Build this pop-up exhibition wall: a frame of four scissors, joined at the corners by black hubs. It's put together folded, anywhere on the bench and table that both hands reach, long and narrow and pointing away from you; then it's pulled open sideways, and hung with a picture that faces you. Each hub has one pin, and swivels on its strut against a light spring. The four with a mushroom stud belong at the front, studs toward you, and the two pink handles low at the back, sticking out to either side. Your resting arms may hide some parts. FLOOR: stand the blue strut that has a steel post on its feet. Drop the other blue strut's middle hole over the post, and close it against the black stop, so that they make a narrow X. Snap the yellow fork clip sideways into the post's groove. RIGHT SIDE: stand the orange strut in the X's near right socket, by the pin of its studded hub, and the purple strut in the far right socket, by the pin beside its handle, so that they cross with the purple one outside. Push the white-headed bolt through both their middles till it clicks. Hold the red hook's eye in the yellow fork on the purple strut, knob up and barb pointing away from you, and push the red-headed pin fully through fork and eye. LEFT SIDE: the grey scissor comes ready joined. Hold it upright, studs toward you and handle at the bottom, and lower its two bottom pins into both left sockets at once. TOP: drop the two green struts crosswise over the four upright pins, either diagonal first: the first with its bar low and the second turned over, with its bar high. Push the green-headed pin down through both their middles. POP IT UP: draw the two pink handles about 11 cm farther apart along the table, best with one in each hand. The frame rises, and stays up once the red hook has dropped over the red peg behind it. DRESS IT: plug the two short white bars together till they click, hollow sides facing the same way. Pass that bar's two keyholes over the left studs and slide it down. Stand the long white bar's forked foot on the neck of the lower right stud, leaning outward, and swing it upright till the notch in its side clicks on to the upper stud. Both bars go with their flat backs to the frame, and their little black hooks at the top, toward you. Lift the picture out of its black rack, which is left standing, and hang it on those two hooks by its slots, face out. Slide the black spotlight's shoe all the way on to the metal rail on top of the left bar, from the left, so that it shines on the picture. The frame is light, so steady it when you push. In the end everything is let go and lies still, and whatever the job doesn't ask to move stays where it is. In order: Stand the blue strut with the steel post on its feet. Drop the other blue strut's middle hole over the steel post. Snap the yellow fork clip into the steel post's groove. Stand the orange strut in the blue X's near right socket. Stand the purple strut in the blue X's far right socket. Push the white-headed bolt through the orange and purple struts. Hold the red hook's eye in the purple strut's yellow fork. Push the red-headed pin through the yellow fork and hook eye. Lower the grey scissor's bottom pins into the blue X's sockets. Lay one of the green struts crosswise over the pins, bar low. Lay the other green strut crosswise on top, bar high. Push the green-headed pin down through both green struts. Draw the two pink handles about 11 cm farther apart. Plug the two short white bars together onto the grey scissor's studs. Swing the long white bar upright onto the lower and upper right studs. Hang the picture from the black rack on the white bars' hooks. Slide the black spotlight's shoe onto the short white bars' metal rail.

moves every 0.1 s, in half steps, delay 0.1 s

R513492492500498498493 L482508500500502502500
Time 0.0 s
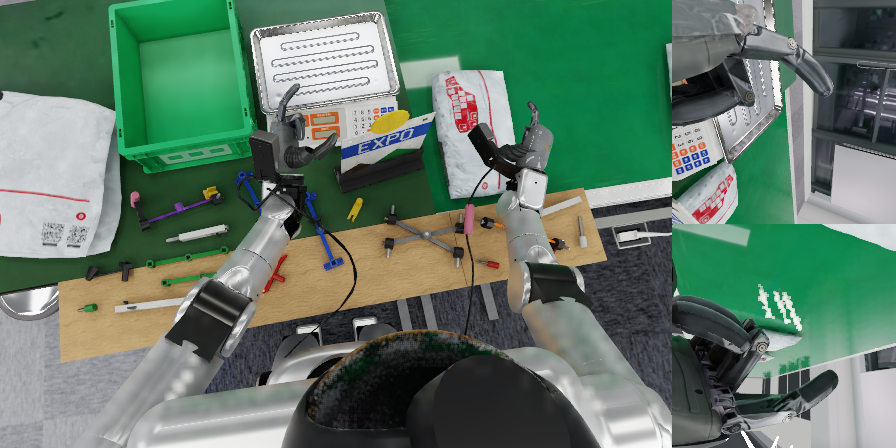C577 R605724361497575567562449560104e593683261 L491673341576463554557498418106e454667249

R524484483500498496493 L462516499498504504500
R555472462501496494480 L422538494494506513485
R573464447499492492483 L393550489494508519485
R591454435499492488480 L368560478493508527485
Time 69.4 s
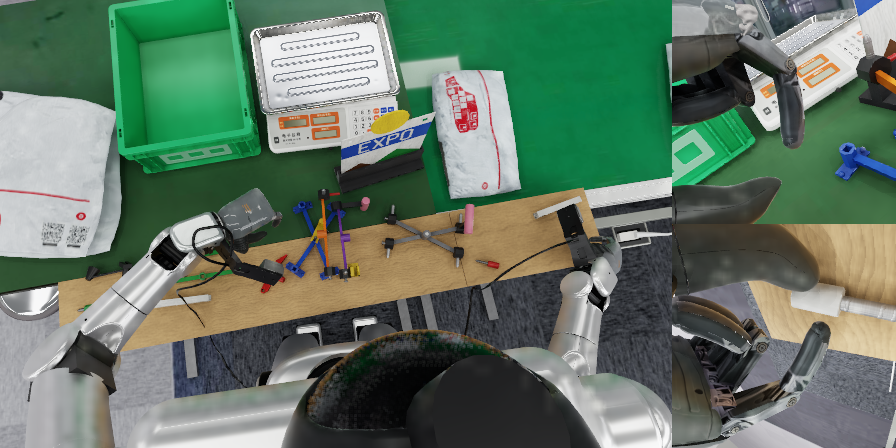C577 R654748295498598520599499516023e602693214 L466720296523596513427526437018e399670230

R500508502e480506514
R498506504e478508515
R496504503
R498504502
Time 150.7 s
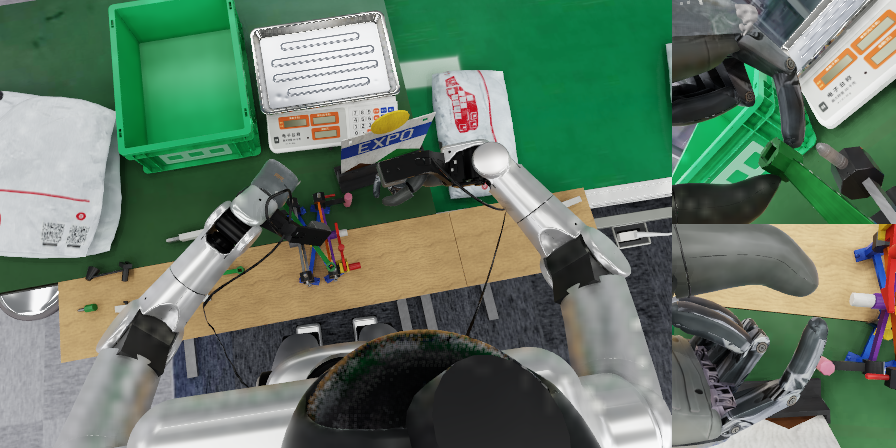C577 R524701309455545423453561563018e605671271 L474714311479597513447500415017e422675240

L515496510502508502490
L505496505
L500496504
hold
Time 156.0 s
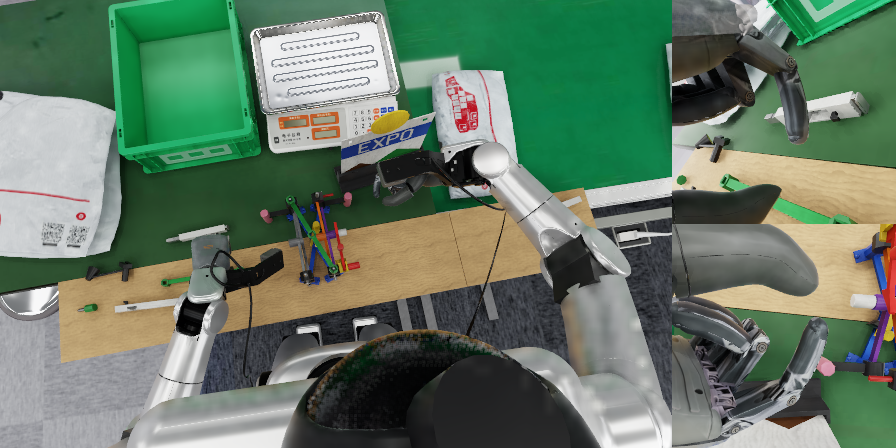C577 R524701309455545423453561563018e605671271 L440736279487599499525502403026e427687194

L483530478496492501500
L491512493
L496504498
Le510500497
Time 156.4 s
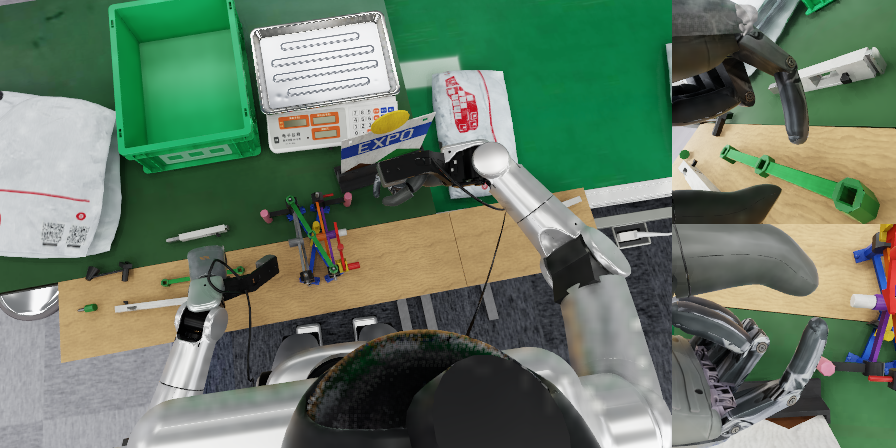C577 R524701309455545423453561563018e605671271 L438740276487599496528500404026e428686191

Le510500497
hold
hold
hold
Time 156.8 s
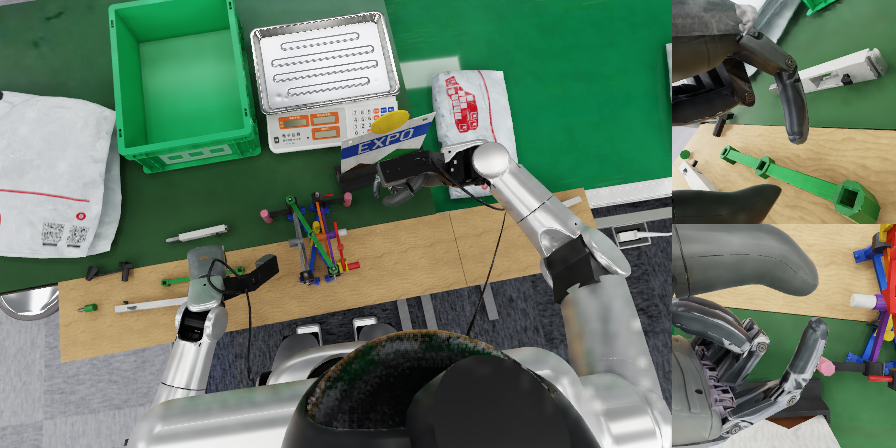C577 R524701309455545423453561563018e605671271 L437740276487599497529500404026e429687191

L498510498
L496520498
L495534495500500500491
L494542497500500500491
L494534499500500502494
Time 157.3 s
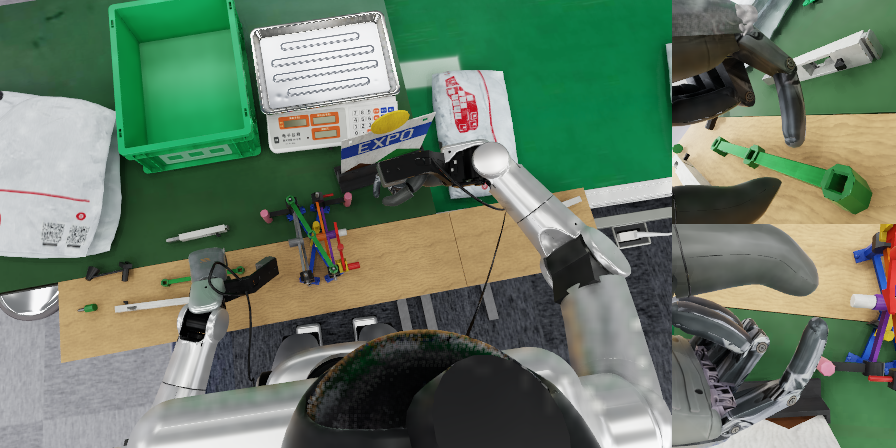C577 R524701309455545423453561563018e605671271 L437745275487599496529500404017e429687191

L496522503
L500512504
L500504504
L501500504500500498489
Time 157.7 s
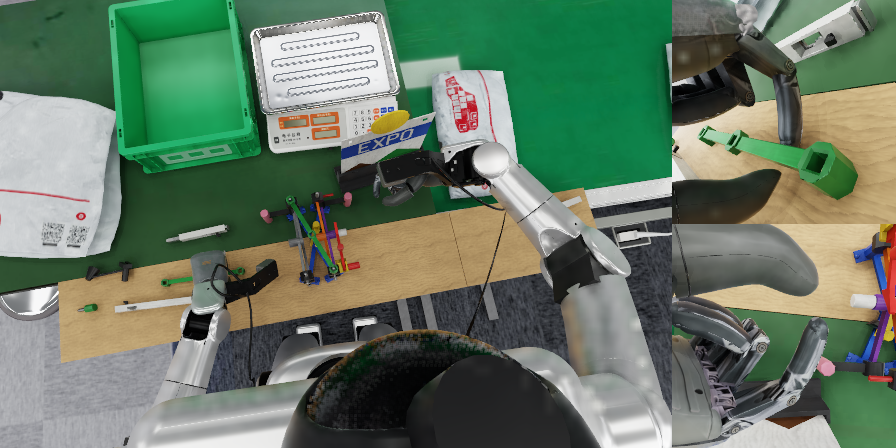C577 R524701309455545423453561563018e605671271 L436750275487599496529500404012e429687192

L501498504500500498489
L500498504500500500495
L500498504502500500495
L500498504502500500495
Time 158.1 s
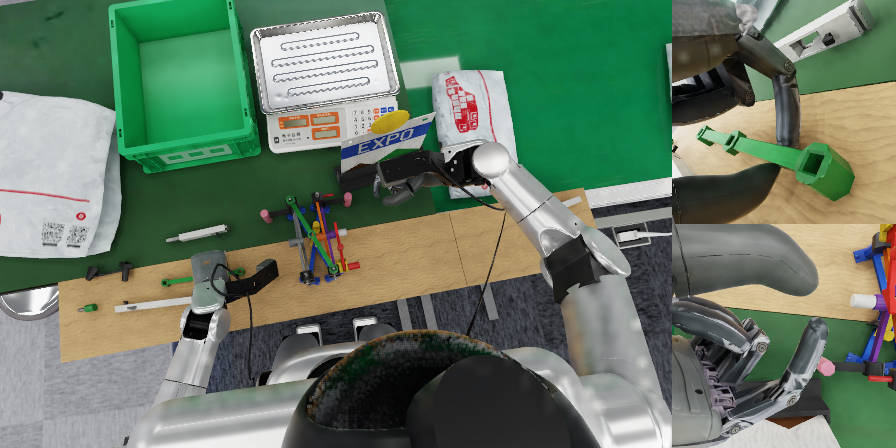C577 R524701309455545423453561563018e605671271 L436750275487599496529500404008e429687192

L500492502
L500488500
L500472500
L498462498
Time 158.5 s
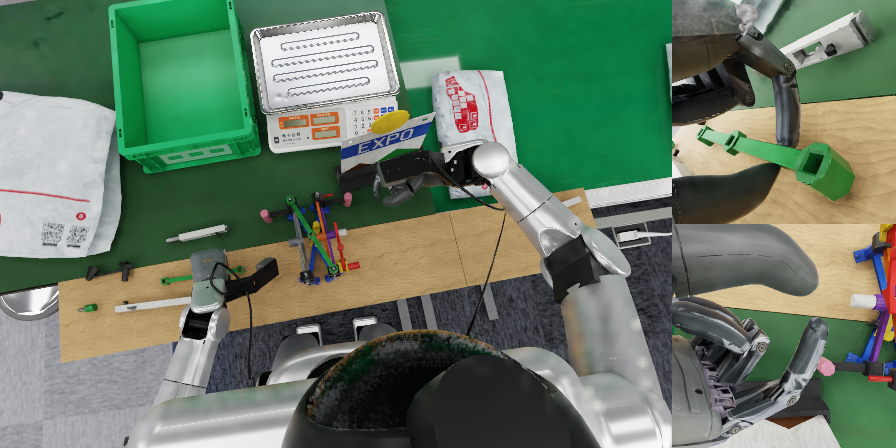C577 R524701309455545423453561563018e605671271 L436747275487599496529500404008e429687191

L498464500
L498472498
L499486496
L498498498
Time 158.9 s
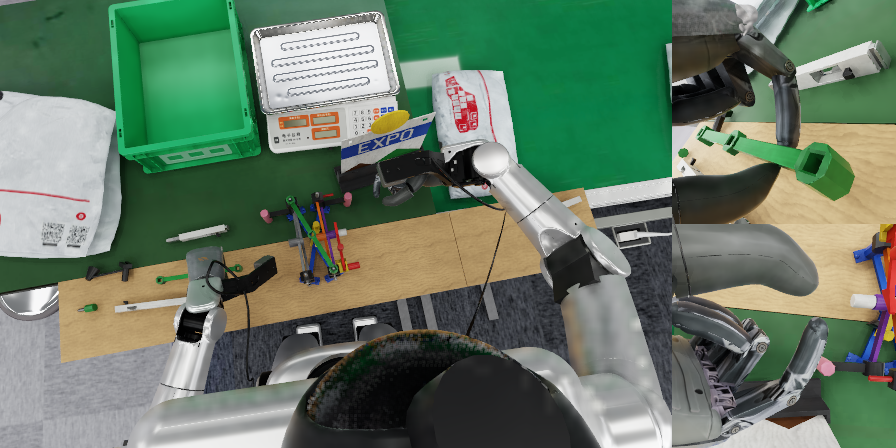C577 R524701309455545423453561563018e605671271 L436741276487599497529501404008e428686190

L498502498
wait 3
L513488508502508498495
L528476516504518497495
L560452534509538495495
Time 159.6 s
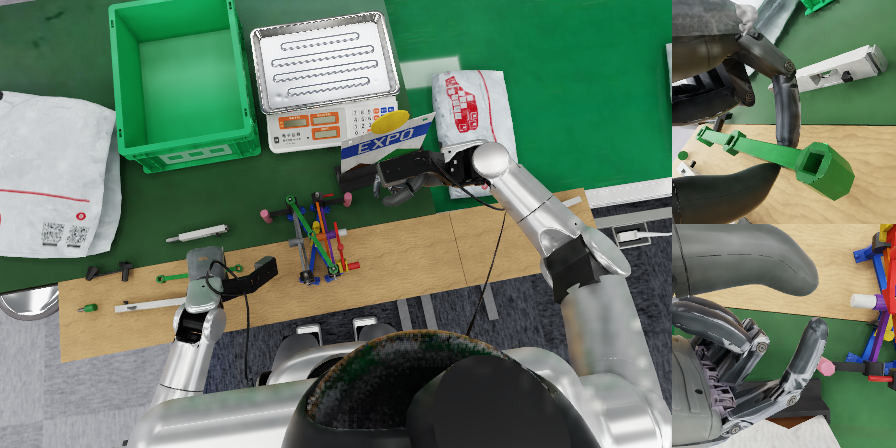C577 R524701309455545423453561563018e605671271 L438740276488599498525501403008e427686191

L579434546511554493495
L587424547515562494495
L588424541515564496495
L585430529512566497495e439482583
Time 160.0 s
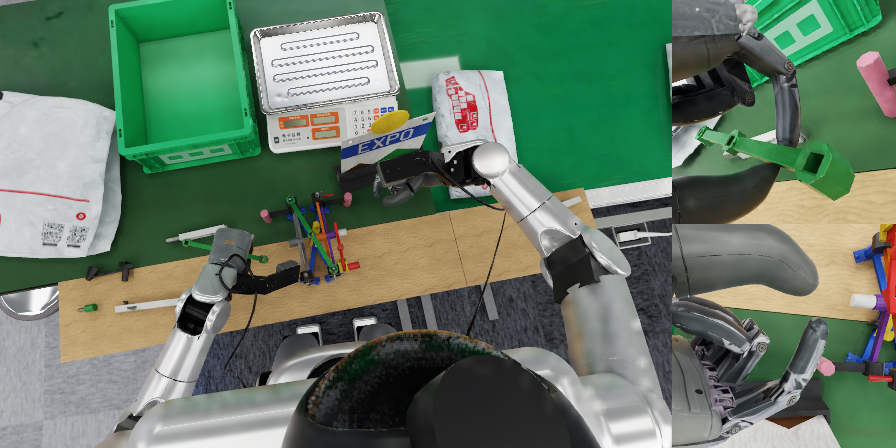C577 R524701309455545423453561563019e605671271 L459726283496600509480508402008e419685202

L580432524512568499495e440476591
L563444516512568503495
L561450510512566503495
L554462501509566507495
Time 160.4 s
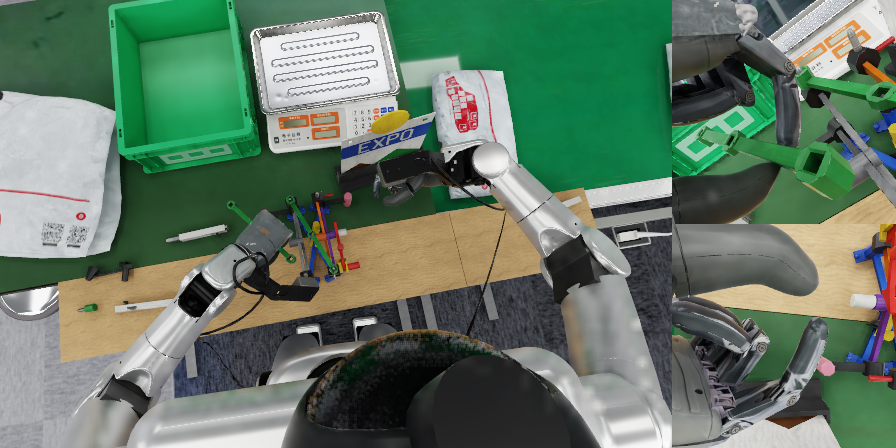C577 R524701309455545423453561563019e605671271 L476715284504599515435514425007e411680218

L549470498507566509495
L536480498505566511495
L529488497504566513495e488440597
L516496498504562517495e493436592
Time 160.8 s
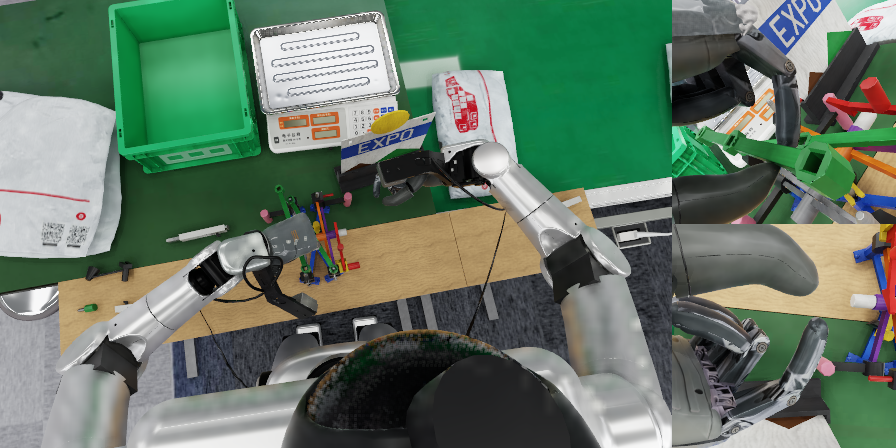C577 R524701309455545423453561563019e605671271 L485712280505599514409510460007e408674233

L506498501504558517495
L503500504503542512495
L503502504501528508495
L502502502501514504495e505478525
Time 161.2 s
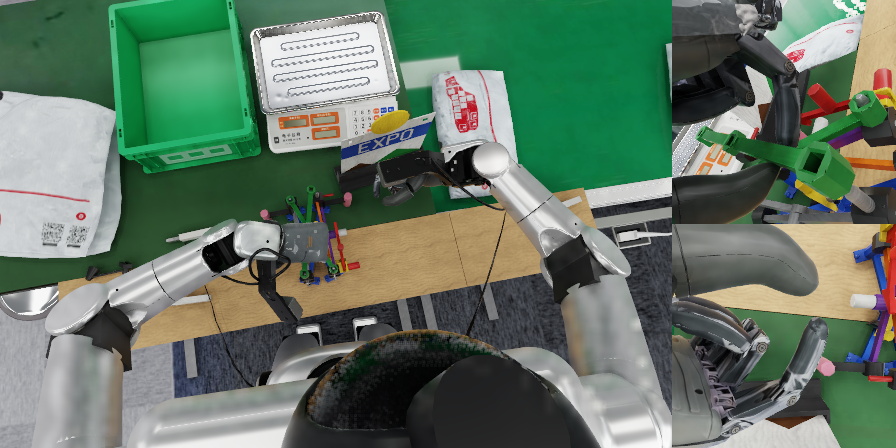C577 R524701309455545423453561563019e605671271 L486713279500599513400500497007e408664246

Le500486514
L499496506
hold
hold
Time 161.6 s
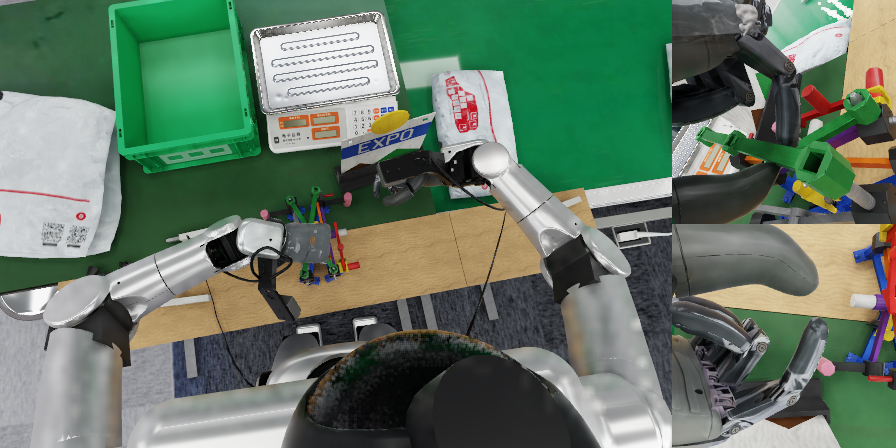C577 R524701309455545423453561563019e605671271 L486713279500599513400500499007e409662249

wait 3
L500502500
L500502498498502500495
L502506498
L502510498496500500495
L502512498
L500514496494500499495
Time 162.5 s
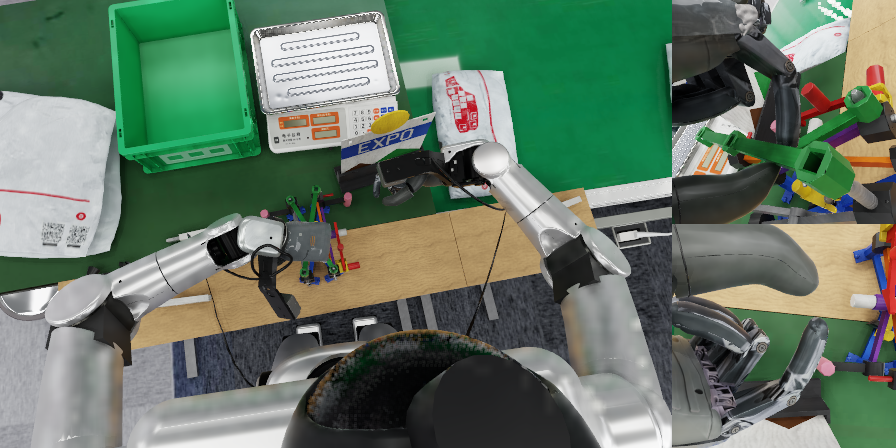C577 R524701309455545423453561563019e605671271 L486714280500599512400500499007e409662249

L501512494
L501510494
L501510494
L501512494
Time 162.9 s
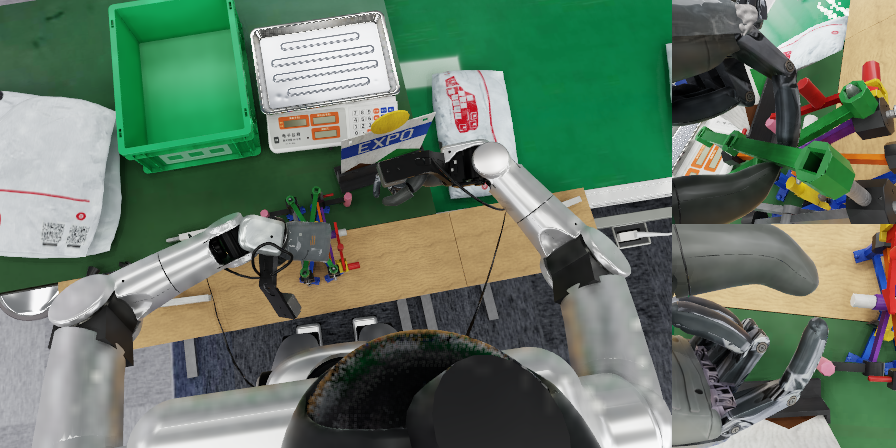C577 R524701309455545423453561563019e605671271 L486716280500599511400500499007e410663249

L500510496
L500512496
L500514498
L498514498502500500495
